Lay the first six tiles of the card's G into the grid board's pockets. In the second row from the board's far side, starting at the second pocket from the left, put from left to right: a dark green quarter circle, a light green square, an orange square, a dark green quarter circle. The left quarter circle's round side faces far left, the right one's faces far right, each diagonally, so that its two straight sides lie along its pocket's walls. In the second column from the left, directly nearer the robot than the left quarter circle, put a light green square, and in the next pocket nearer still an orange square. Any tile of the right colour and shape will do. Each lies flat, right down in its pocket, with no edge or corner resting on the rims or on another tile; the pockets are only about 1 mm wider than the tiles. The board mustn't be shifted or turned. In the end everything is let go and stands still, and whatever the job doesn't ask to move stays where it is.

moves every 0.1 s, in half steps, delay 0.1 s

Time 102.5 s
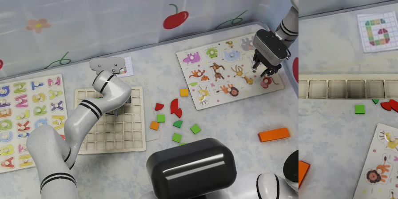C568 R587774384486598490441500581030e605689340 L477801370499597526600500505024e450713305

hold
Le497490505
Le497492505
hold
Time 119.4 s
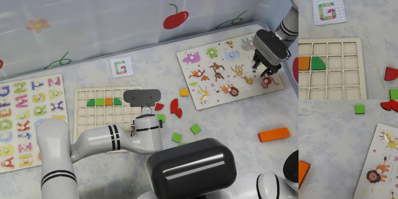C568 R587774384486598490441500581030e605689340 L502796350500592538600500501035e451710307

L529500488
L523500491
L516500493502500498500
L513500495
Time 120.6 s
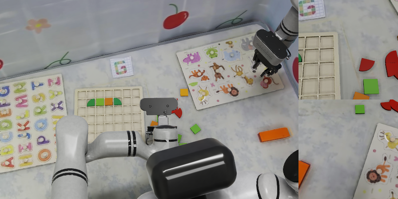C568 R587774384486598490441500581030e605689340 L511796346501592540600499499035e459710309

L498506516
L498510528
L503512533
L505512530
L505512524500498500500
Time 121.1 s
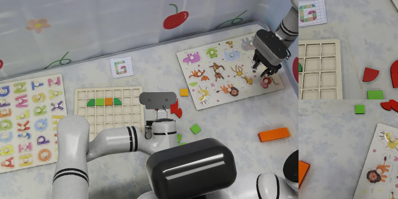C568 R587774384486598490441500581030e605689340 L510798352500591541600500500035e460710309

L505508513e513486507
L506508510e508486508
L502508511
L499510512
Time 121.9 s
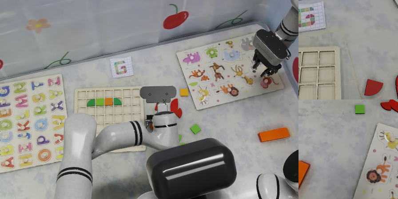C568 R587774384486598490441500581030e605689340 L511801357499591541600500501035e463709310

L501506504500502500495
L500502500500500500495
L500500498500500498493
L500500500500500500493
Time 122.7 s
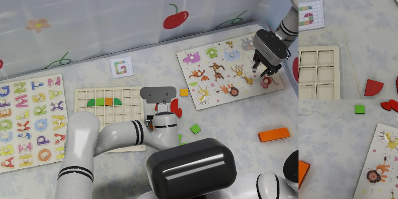C568 R587774384486598490441500581030e605689340 L511802357499591541600500500024e464707310

L500500498500500500495
L500500500500500500506
hold
hold
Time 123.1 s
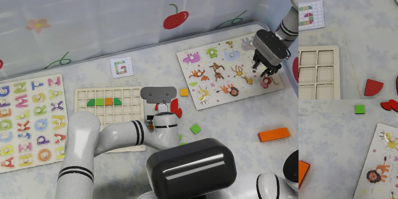C568 R587774384486598490441500581030e605689340 L511802357499591541600501501024e464707311

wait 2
L500488498
L498474500
L470468497497500497500
L441470497493498496500
L447482500496496499500
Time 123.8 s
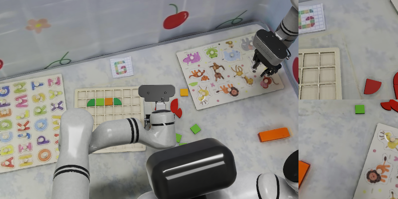C568 R587774384486598490441500581030e605689340 L508798356501592539600499499024e460705311

L447494500496496499500
L440500493493498496500
L419500496493494496500
L448500496497496497500
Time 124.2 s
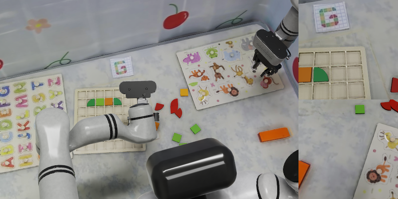C568 R587774384486598490441500581030e605689340 L497796356502593536600498501024e449702310

L448502494496498499500
L441500491493500496500
L420500492493496496500
L446500496495494497500e456500476
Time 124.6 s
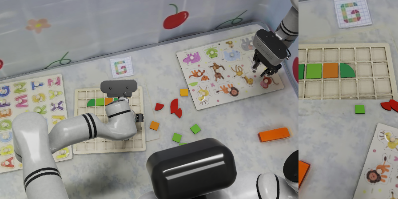C568 R587774384486598490441500581030e605689340 L485796354503595532600496502024e438700307

L448500494495496497500e461504475
L438502492493498496500
L420502492493494496500
L448500496497494497500
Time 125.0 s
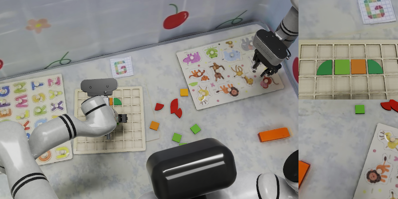C568 R587774384486598490441500581030e605689340 L473796353505596528600494503024e429699302

L455500498497496497500
L460500497
L453502500496496499500
L464502498496496499500
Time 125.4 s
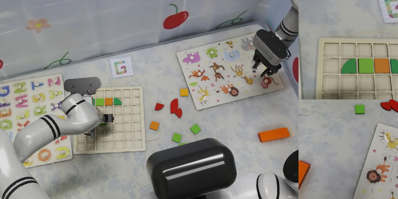C568 R587774384486598490441500581030e605689340 L463796353505597526600493504024e424697298

L473500500
L482500498498498498500
L489502504
L490502510
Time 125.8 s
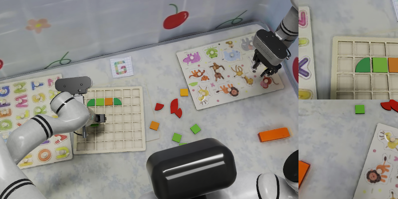C568 R587774384486598490441500581030e605689340 L458797353506597524600493506024e422696296

L491504510
L494504509
L494504509498500498500
L494502509
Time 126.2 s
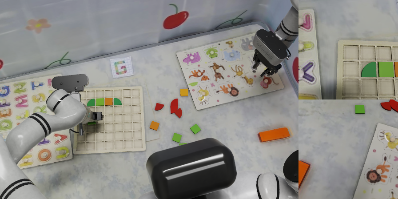C568 R587774384486598490441500581030e605689340 L456797354506597524600493506024e422697296

L499500504
L504500501
L504500501
L504500501
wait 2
L501502515
L500506527
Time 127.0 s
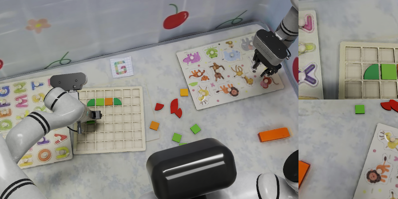C568 R587774384486598490441500581030e605689340 L455798356506597523600492506024e423697297

L502508529
L505508524
L504506517
L503504513
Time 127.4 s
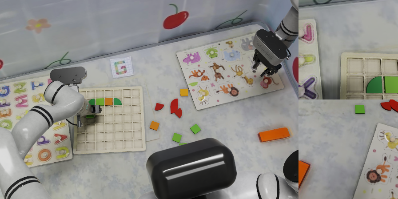C568 R587774384486598490441500581030e605689340 L455799361506597523599492506024e426699299

L501504513
L500504510
L503504507
L501506506
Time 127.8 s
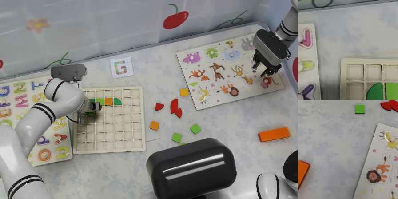C568 R587774384486598490441500581030e605689340 L455800363506597523599492506024e428700300

L499504506
L499504504
L499502504
L499500504
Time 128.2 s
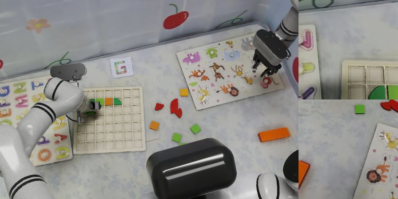C568 R587774384486598490441500581030e605689340 L454801364506597523599492506024e429700301

hold
hold
hold
hold
L500500500500500500514
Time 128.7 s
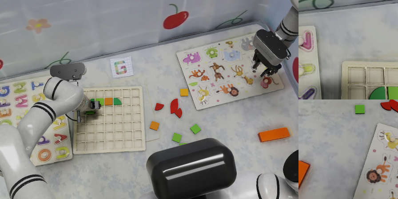C568 R587774384486598490441500581030e605689340 L454801364507597523599492506024e429700301

L500500500500500500507
hold
hold
hold
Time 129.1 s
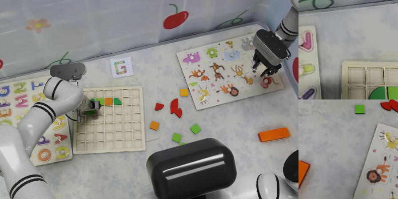C568 R587774384486598490441500581030e605689340 L454801364507597523599492506031e429700301

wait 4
L500488498500500500505
L502476498500500500505
L523470489502506502500
L546472478505512503500
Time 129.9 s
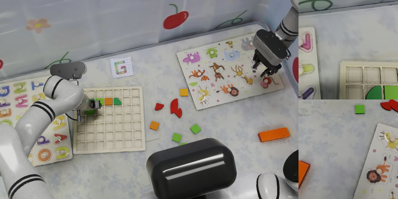C568 R587774384486598490441500581030e605689340 L456798364507597524599492506035e428699301

L559484468507518504500
L556494470509518504500
L558500470507516504500
L560502469507516504500
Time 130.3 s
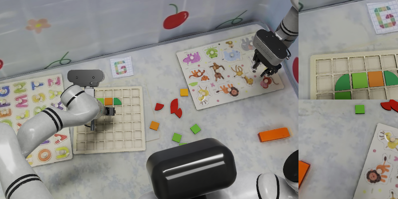C568 R587774384486598490441500581030e605689340 L469795357508596528600494494035e427697301

L563502465507518504500
L565502466507518504500
L537500480504510501500e510520500
L542500479504512501500e511524498
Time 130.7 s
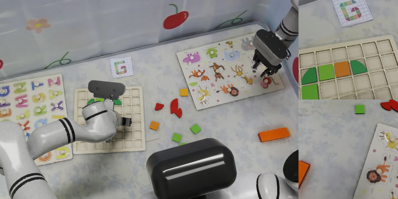C568 R587774384486598490441500581030e605689340 L480795352509595531599496484035e430699302

L549502472507512504500
L568504462508518502500
L540502478504512501500
L533500483504508501500
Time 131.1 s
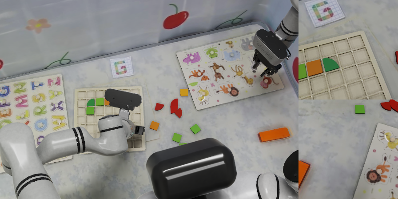C568 R587774384486598490441500581030e605689340 L490796346511593534597498475035e433703303

L535500483506508501500
L542502477504510499500
L530500484502508500500
L521500488502506500500
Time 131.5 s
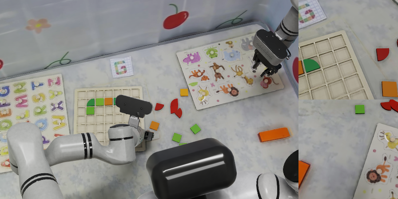C568 R587774384486598490441500581030e605689340 L496796343513592536595499470035e436706303

L519500490502506500500
L515502489
L514500491502504500500e507514495
L512500492e505516495
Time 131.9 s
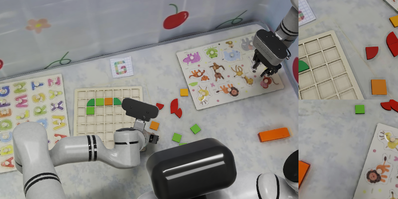C568 R587774384486598490441500581030e605689340 L500796341514592537594499467035e438707304

L512500491502502500500
L512500492
L507502495
L502500498
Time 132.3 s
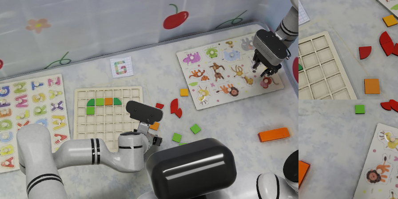C568 R587774384486598490441500581030e605689340 L502796340514592538594500466035e440709303

hold
hold
L503504513
L509510525
L514512530
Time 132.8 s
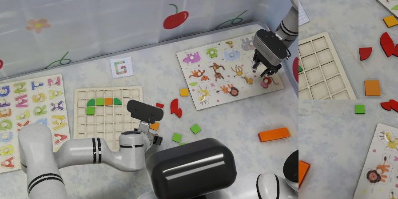C568 R587774384486598490441500581030e605689340 L503796342513592538594500466035e441709304

L515514526
L511512523
L509508512
L508506510
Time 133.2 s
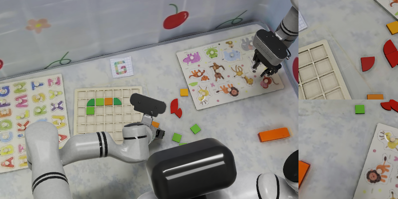C568 R587774384486598490441500581030e605689340 L505799347514591538594500466035e444710305

L506510508
L506510510
L506510508
L505512505
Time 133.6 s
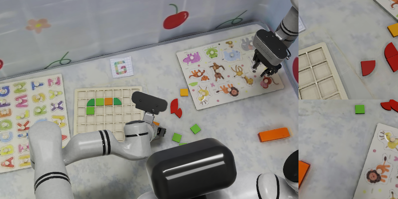C568 R587774384486598490441500581030e605689340 L506800349514591538594500466035e445710305

L503514503
L502508500500502500495
L500502500500500500495
L500500500500500500493
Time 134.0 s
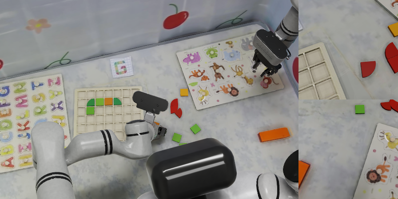C568 R587774384486598490441500581030e605689340 L506802350514591538594500465033e446711305

L500500500500500500493
L500500500500500500493
L500500500500500500493
L500500500500500500493
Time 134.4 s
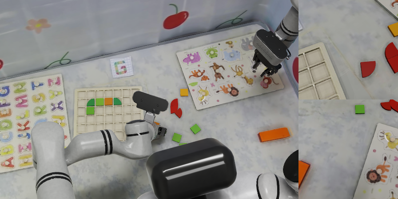C568 R587774384486598490441500581030e605689340 L506802350514591538594500465025e446711305

L498500500500500500495
L498500500500500500495
L500500500500500500506
hold
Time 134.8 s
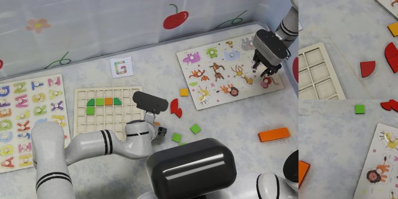C568 R587774384486598490441500581030e605689340 L506802350514591538594500465024e446711305

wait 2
L498488500
L496476499
L474470498498494500500
L449470497496486499500
L428482494494482499500
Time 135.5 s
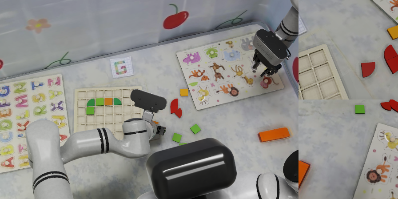C568 R587774384486598490441500581030e605689340 L504798349514592537595499468024e443708305

L422494492492482498500
L424500491492482498500
L428500492492484498500e452502467
L426500491492484498500e451504462
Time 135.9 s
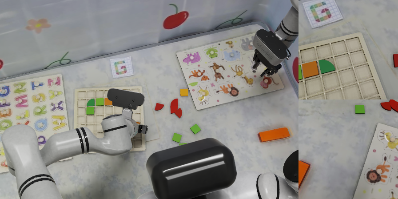C568 R587774384486598490441500581030e605689340 L489796348511593534598497479024e433706301

L421504488492482498500
L423502489492482498500
L425500489493482496500
L428500492495482497500
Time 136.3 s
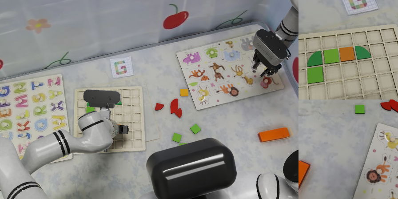C568 R587774384486598490441500581030e605689340 L475796346508595530599494491024e425705295

L452502493496488499500
L464502496497492497500
L464500498497492497500
L455502498496490499500
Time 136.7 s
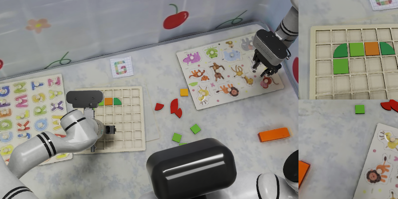C568 R587774384486598490441500581030e605689340 L465796345508596528600493499024e419703290

L467500499498492498500
L475500501498494498500e489504483
L484502500
L489504502
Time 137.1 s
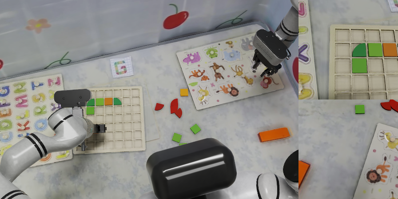C568 R587774384486598490441500581030e605689340 L459796345507596528600492503024e417702288

L493506505498498500500
L492504508
L493502511500498498500
L493504511
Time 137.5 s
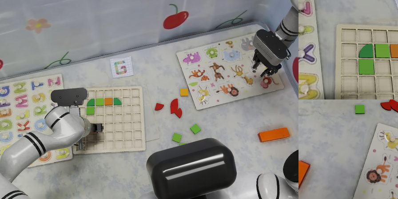C568 R587774384486598490441500581030e605689340 L457797346507596527600492504024e417703287

L494502507
hold
hold
hold
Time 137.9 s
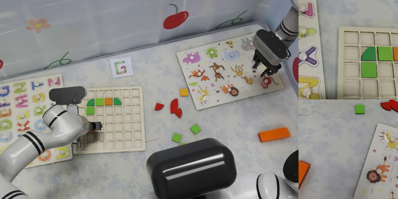C568 R587774384486598490441500581030e605689340 L456797347507596527599491505024e417703288

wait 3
L497504512500498500500
L497508524
L502508527
L505506524
L504504517
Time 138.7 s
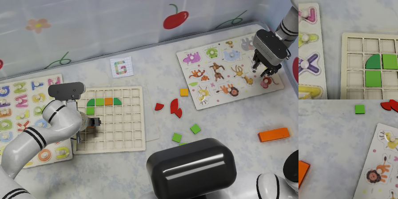C568 R587774384486598490441500581030e605689340 L455799351507596527599491506024e419703289

L503504515
L503506515
L504504511
L505504507
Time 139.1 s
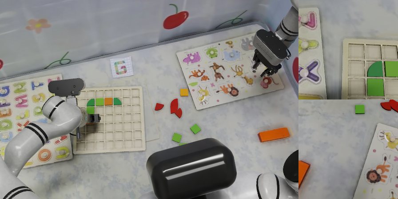C568 R587774384486598490441500581030e605689340 L454800355507596527599491506024e420704291

L503504505
L501504504
L501504504
L499504504
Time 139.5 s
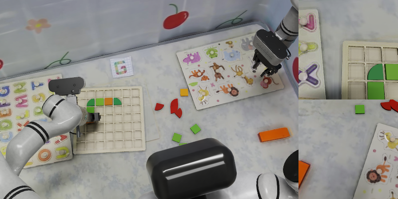C568 R587774384486598490441500581030e605689340 L454800356507596527599491506024e421704292

L498502502
hold
hold
hold
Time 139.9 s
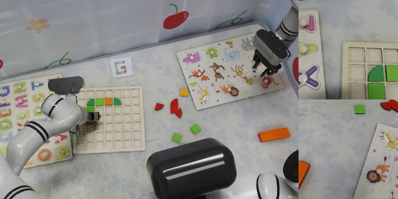C568 R587774384486598490441500581030e605689340 L454801356507596527599491506024e421704292

hold
L500502500498500502514
L500502500498500502507
hold
hold
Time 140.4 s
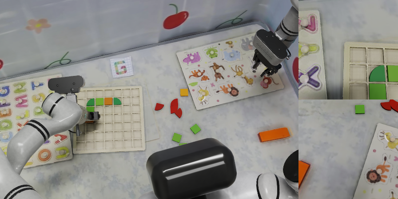C568 R587774384486598490441500581030e605689340 L454801356506596527599492506032e422704293

hold
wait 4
L500488500
L500476500
L494458492503512503500
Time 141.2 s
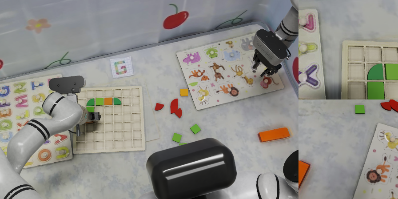C568 R587774384486598490441500581030e605689340 L454800356507596526599492506031e421703292

L488450481506524508500
L475452468506530510500
L466458459506532510500
L472474469505520507500
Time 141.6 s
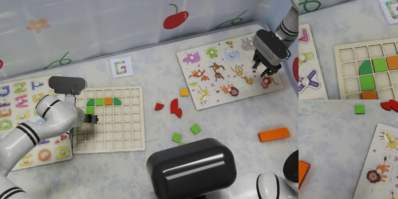C568 R587774384486598490441500581030e605689340 L453790351508596528599496486031e416697289

L483486484503508503500
L490490490504506501500
L490492490502506502500
L490492491502506502500
